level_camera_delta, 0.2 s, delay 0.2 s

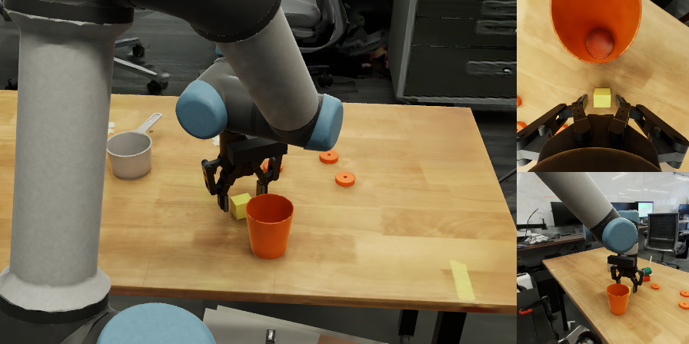R -24 727 954, -1 100 1, -93 0 -38, 58. Camera 757, 0 58 82, 100 0 0

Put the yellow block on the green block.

R499505498499500500460
